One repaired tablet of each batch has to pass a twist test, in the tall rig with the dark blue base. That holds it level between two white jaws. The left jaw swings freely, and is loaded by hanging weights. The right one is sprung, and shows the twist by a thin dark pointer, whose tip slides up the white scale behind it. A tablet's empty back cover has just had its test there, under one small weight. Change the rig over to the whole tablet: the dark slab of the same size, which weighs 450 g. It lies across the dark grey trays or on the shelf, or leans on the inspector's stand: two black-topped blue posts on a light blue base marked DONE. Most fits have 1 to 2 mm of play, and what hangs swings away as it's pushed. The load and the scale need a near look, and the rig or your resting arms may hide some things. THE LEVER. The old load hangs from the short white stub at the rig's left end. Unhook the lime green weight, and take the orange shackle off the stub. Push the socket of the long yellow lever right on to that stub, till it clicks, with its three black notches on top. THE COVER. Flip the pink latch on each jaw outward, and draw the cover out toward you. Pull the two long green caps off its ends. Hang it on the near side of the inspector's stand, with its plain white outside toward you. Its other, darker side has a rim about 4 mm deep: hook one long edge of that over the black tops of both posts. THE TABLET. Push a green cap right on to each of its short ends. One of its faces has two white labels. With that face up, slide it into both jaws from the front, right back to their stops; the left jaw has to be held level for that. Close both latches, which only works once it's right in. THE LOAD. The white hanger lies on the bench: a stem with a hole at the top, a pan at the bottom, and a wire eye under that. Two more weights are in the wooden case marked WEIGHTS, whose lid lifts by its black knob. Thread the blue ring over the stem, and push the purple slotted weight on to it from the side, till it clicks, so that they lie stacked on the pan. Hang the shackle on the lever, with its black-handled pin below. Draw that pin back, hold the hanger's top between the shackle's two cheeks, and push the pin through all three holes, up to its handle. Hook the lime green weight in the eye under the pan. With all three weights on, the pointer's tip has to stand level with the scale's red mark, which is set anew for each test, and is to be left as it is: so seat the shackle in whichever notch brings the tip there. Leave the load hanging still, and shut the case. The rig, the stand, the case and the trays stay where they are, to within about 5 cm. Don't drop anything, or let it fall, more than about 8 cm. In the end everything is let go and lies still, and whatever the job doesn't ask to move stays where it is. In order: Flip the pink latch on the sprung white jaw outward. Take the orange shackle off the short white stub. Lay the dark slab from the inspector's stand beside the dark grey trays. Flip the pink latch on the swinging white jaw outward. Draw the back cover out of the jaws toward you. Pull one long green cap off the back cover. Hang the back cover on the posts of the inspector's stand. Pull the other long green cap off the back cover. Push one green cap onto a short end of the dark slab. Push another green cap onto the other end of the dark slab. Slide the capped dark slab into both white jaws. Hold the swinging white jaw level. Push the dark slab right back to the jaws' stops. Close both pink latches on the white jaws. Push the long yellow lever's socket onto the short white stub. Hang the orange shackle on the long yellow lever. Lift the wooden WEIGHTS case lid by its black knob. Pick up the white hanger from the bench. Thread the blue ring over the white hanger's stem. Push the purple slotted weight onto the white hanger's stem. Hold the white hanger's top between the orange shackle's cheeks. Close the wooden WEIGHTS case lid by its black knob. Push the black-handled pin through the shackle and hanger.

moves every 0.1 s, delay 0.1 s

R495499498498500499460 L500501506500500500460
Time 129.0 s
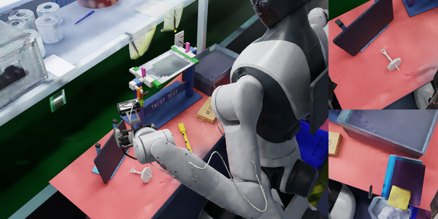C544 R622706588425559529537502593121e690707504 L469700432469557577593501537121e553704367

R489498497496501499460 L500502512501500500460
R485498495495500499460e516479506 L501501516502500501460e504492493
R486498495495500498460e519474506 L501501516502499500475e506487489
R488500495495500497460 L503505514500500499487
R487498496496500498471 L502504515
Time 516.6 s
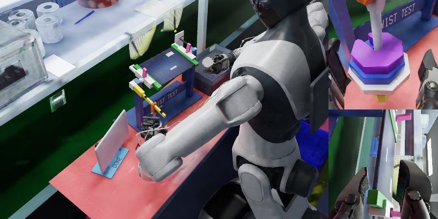C544 R541711533408509463491400497034e668668571 L487746487504501600600503496086e491677385

R511497512501502499500
R511496511501502499500
R509497509
R508495510500502499500 L500499496
R509495511 L500499492
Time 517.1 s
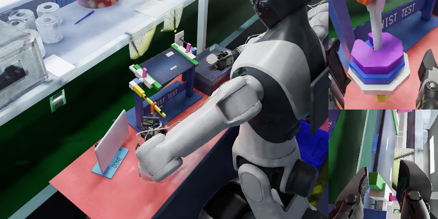C544 R546710538407512465489401496034e676667567 L487746487504501600600502496086e491677384

R510494512500502500500 L500499490
R510496512501502499500 L500498490
R510495511 L500498490
R509495510500502500500 L499498491
R508496510 L500499492
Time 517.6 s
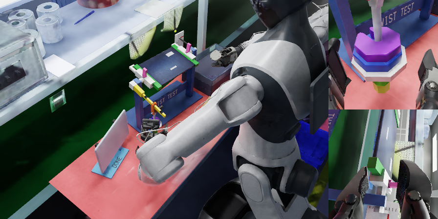C544 R551708543407514467487401496034e682666562 L487746483504501600600502496086e492675383

R507496508500501500500 L500499493
R506496508501501499500 L500499493
R504497506 L499499495
R502497502 L499499495
L500499493
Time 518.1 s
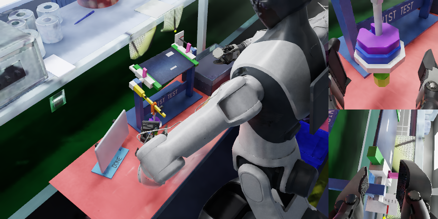C544 R554707546406515469486401495034e685666559 L487745481504501600600502496086e493674381

L500499492
L500499493
L500498494
L500499495
L499499495
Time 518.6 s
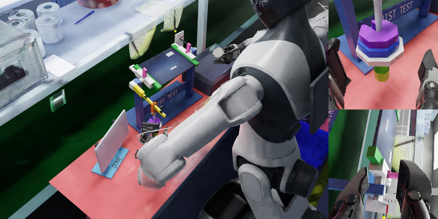C544 R554707546406515469486401495034e686666558 L487745478504501600600502496086e493672380

L499499495
L499499495
L500499495
L500499495
L500499495
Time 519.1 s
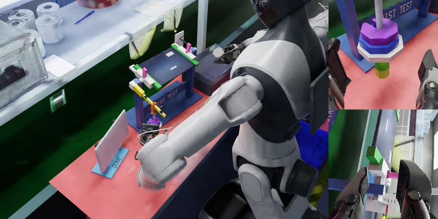C544 R554707546406515469486401495034e686666558 L487744476504501600600503496086e493672379

L500499495
L500499495
L500499495
L499499495
L500500497
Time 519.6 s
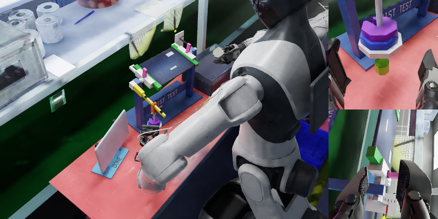C544 R554707546406515469486401495034e686666558 L487744474504501600600502496086e494671379

hold
hold
hold
hold
hold
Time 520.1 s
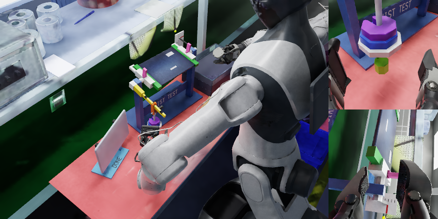C544 R554707546406515469486401495034e686666558 L487744473504501600600502496086e494671378

hold
hold
hold
hold
hold
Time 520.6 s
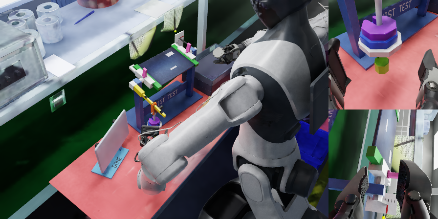C544 R554707546406515469486401495034e686666558 L487744473504501600600502496086e494671378

hold
hold
hold
hold
hold
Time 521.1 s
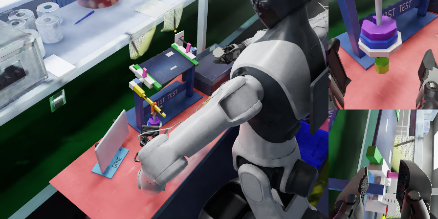C544 R554707546406515469486401495034e686666558 L487744473504501600600502496086e494671378

done
